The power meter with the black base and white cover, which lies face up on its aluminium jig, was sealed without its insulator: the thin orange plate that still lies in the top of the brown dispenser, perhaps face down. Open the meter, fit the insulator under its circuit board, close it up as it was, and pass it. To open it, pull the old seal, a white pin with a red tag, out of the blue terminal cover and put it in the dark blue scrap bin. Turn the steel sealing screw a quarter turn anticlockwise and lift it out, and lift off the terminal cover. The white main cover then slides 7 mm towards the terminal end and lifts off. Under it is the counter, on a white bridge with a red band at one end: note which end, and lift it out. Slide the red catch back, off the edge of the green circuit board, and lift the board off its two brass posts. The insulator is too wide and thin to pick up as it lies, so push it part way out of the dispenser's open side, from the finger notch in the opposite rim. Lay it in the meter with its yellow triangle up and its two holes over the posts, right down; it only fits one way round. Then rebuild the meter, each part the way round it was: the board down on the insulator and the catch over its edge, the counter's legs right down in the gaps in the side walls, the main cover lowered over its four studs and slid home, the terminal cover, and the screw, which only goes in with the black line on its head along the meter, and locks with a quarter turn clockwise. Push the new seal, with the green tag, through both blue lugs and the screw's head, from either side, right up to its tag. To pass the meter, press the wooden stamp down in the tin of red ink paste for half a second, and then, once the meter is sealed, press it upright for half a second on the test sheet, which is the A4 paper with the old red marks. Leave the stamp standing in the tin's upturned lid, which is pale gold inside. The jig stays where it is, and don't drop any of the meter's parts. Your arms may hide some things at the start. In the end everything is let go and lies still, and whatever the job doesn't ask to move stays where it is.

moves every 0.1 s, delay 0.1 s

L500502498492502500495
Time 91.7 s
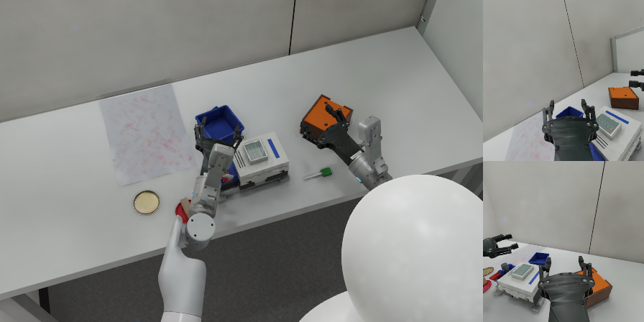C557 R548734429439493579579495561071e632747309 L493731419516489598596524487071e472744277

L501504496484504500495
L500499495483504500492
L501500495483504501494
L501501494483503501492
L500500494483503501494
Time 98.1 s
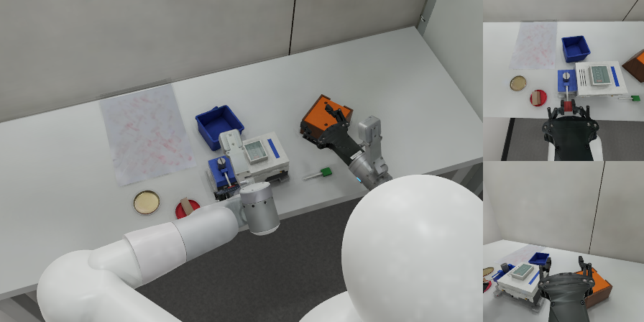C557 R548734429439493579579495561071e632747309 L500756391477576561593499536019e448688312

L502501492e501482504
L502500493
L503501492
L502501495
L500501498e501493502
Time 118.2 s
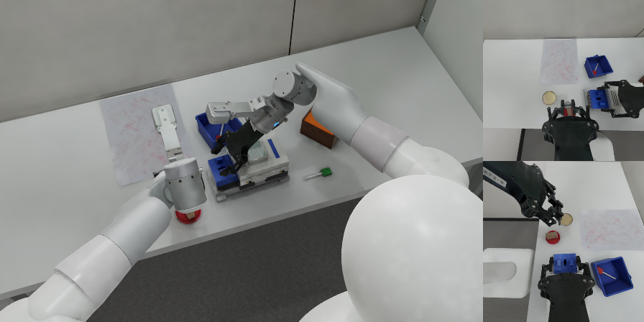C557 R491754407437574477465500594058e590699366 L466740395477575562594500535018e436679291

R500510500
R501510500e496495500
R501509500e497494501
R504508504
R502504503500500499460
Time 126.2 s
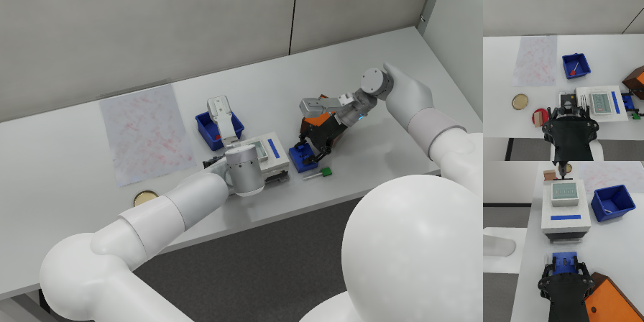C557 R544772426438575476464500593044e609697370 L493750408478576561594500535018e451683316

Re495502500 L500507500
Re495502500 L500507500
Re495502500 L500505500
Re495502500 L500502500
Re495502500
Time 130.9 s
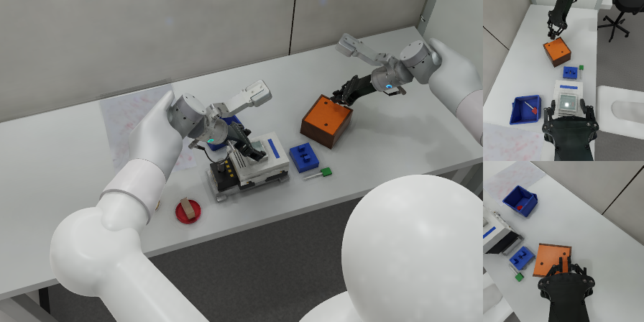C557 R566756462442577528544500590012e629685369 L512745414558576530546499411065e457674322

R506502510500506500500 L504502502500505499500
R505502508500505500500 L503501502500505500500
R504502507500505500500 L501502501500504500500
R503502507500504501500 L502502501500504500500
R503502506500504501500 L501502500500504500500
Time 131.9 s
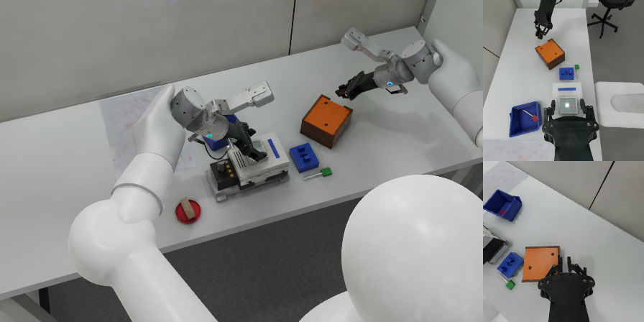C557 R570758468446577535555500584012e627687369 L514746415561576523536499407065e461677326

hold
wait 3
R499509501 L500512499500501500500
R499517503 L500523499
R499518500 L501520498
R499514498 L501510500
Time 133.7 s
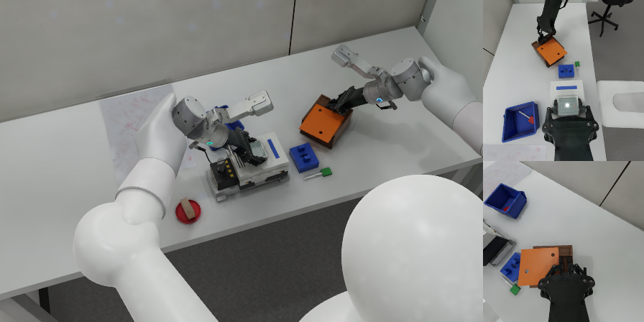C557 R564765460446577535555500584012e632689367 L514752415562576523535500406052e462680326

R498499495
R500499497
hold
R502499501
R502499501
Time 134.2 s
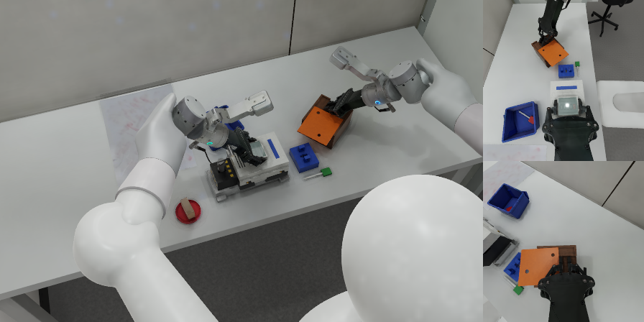C557 R563765459446577535555501584012e633689367 L514752415562576523535500406052e462680326

R502499501
R502499501
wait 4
L498500499
L495500498
L494500498
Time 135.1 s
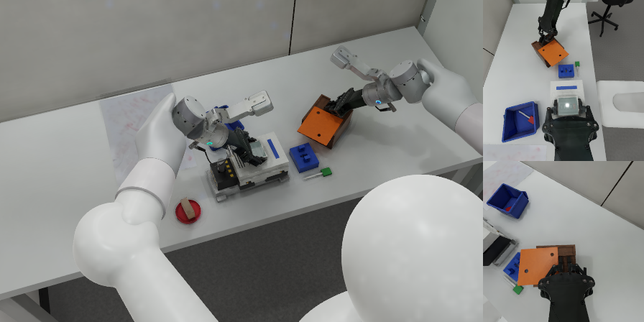C557 R563764459446577535555500584012e634689367 L513752415562575523535499406052e462680326

L496500499
L498500499
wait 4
R500493500 L500487500
R500486500 L501473501
R500486499508497499500 L501464502
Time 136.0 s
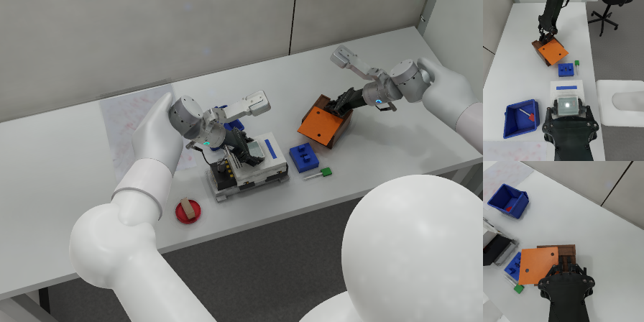C557 R563762459446577535555501584012e636688366 L512748414561576522535499406052e460678325

R501491496515494498500 L502463502
R502497491516492497500 L495463501501496500490
R503501488515493497500 L490462499501491500490
R502502490511495498500 L490470499501492499490
R503503490509495498500 L482480497501494499490
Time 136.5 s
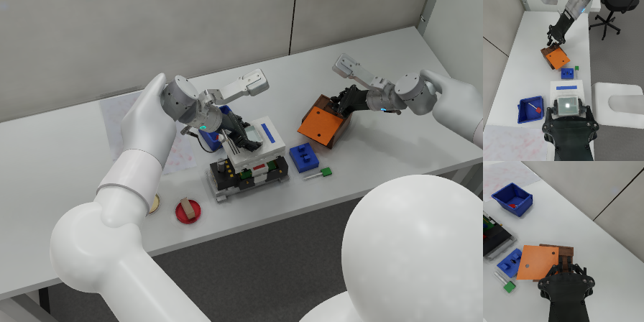C557 R564758457445568549546476586012e645687362 L509732413559576527542499409052e456670320

R503502490510494498500 L472488494501493500490
R504502489511494498500 L464488493501491500490
R503503492506497499500 L479492495500495500490
R502503491506497499500 L478497495500495500490e488505487
R502502490510495498500 L472502493500493500490e485508482
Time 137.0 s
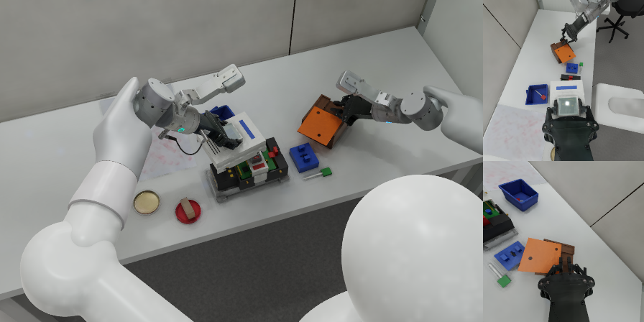C557 R565757454442560555539461583012e651687358 L497729410555576533551500414052e449668312

R503503487511494498500 L464504492500491499490
R502504491506496499500 L479503495500495499490
R502504491506497498500 L478505495500495499490
R502502490510496498500 L472508493500493500490
R503504487511494498500 L464510492501491500490
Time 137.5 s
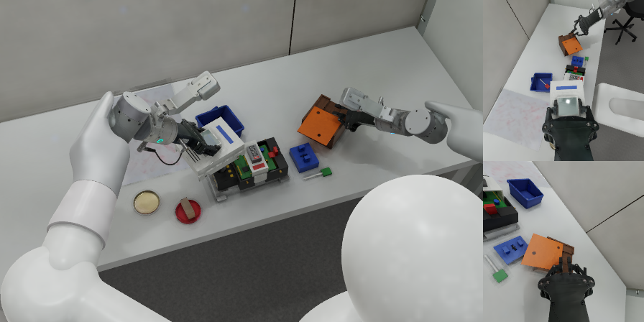C557 R566756450439551561531445578012e655687355 L482731406551576540562500421052e443670304

R503505491506496498500 L478506494500495500490
R502504491506497499500 L478508494500495499490
R501502490510495499500e507507492 L473510494500494499490
R503505487511494498500 L465513491500492500490
R503504491506497499500 L478508495500495500490
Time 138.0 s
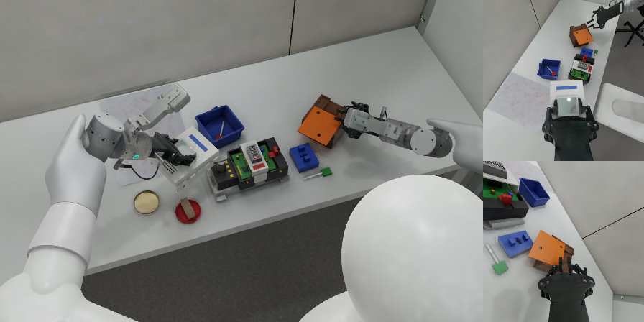C557 R567756446435542564524432569012e658688352 L469736403547576545570499428052e439672297

R502504491506497499500 L479509495500494500490
R501503489509495498500 L473511494500493500490
R502506487510494497500 L466515491500492500490
R502505491506497498500 L478509495501495500490e495510490
R502505491506497499500 L478510495500494500490e496511490
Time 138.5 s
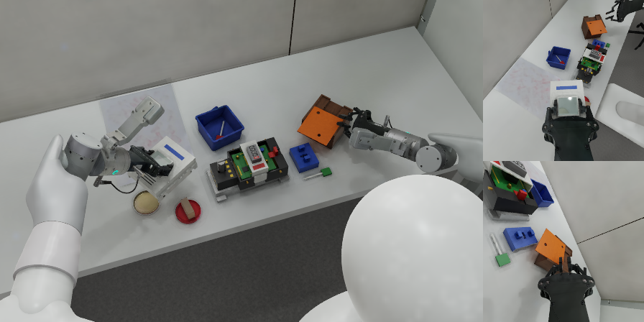C557 R568756442432534565518422560012e660690350 L456742399541576550577500436052e436675291

R501504489510495498500 L474512494500493499490
R502507487511494498500 L466516492500491499490
R502506491506497499500 L477510496500494500490
R502507492506497498500 L478510495500495500490
R501505490510495498500 L473513494501493500490
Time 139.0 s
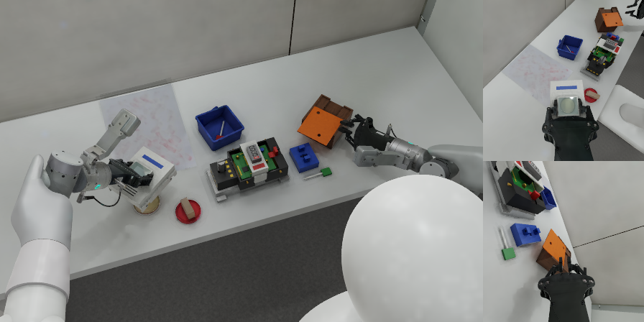C557 R568756438428523565512411545012e661691349 L443748396536576554584500445052e435679286

R501508487510494498500 L465518491500491500490
R500508491505496498500 L479512494500495500490
R498508492506497498500 L480511496500495500490
R497507491510495498500 L474514495500493500490
R497512488510494498500 L466518492500491500490
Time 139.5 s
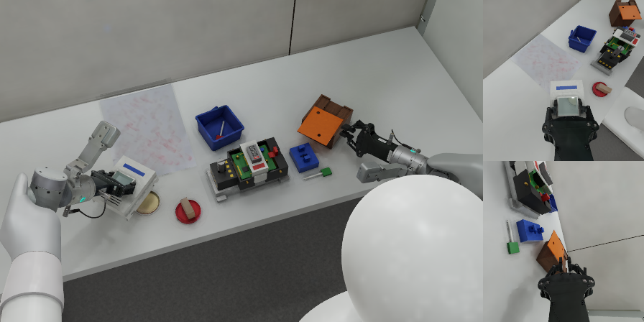C557 R568757434424515563507405531012e660693349 L432754393530576558589500454052e434681284

R498509492506496499500 L478512494500494500490
R496510494505497499500 L482512495500495500490
R495508496507496498500 L482512496501495499490
R496510495506496498500 L480513495500495500490
R497508497505497499500 L484511496500495500490
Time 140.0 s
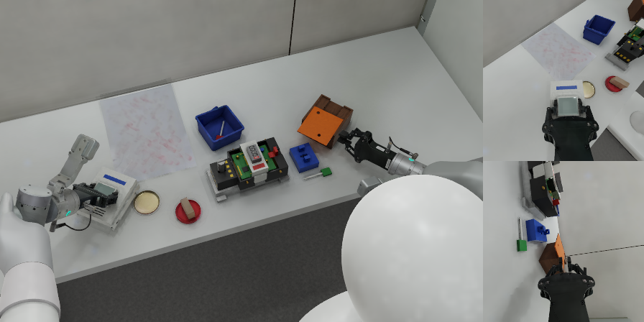C557 R567759432420508560504402518012e657696350 L421761390525576560593500462052e434683283

R497508496503498499500 L488508498500496500490
R497507496503498499500 L490506499
R498506497502498499500 L492504500501498500490
R496508498504497498500 L497505501e500507500
R494508499507496498500 L499506500
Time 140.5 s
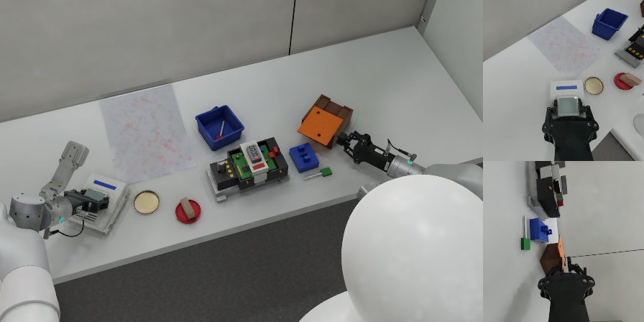C557 R566761432418505558502401511012e655699352 L417764389522576561594500466052e434685283

R493510499508496498500 L499507500
R494510500508496498500 L499507501
R496509499505497499500 L501504502
R498507498e498507499 L501501502
R499505497
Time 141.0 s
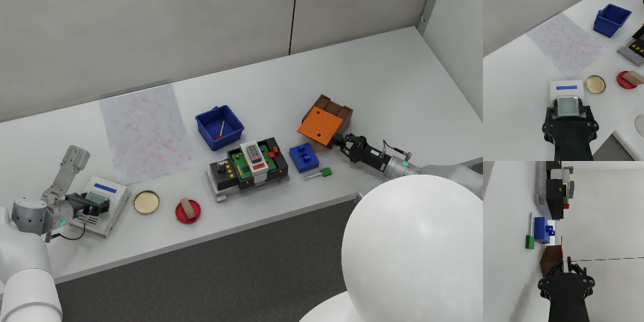C557 R564763432416500554500400500012e651702354 L417767389522576561594500467052e434687283

R499503499
R500503499
R500503498
R499502498
R499502498
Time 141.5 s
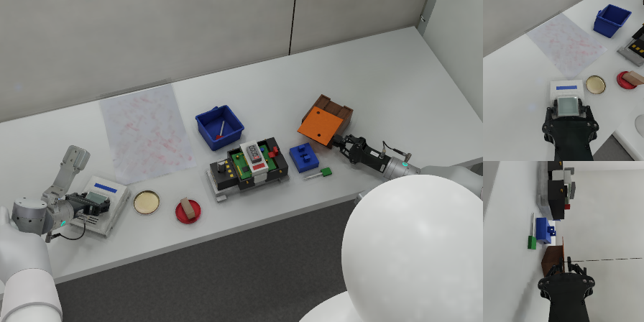C557 R564764432416500554500400500012e651703353 L417767389522576561594500467052e434687283

hold
hold
hold
hold
L500500500500500500514
L500500500500500500514
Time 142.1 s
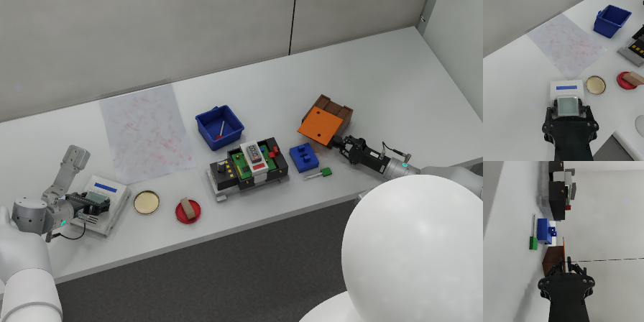C557 R564764432416500554500400500012e651703353 L417767389522576562594500467052e434687283

L500500500500500500513
hold
hold
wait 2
L500492500
L500484500
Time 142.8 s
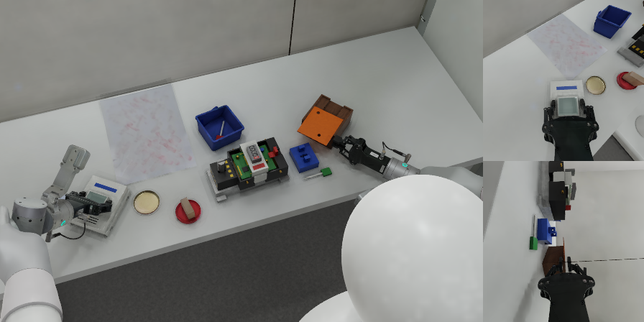C557 R564764432416500554500400500012e651703353 L417766389522576561594500467065e434686283

L510476503500505500500
L521474506500509500500
L519480506500508500500
L524486507500508500500
L530489507500508500500
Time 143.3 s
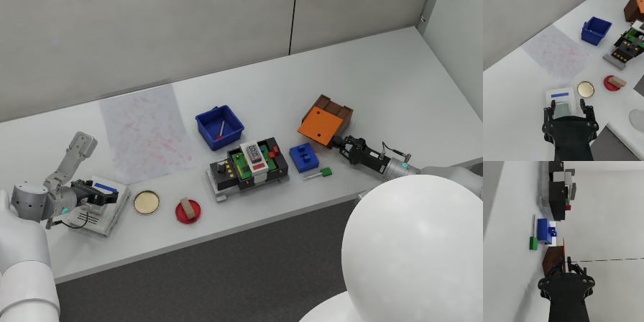C557 R564764432416500554500400500012e651703353 L425757391529576558590500457065e434683284

L536488509500509500500
L523492506500506500500
L524493507500506500496
L530493507500507500500
L538491510500509500500
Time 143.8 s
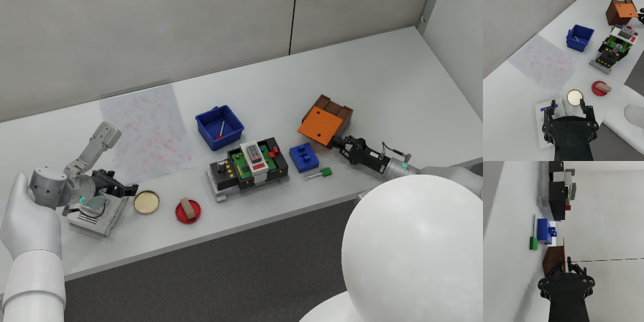C557 R564764432416500554500400500012e650703354 L440753395536576554584499446062e435682286

L524494506500506500500
R493500505 L524494507500506500500
R486500510 L529495507500508500500
R483498513 L538493510500510500500e504504513
R490497510 L525495507500506500500e503505507
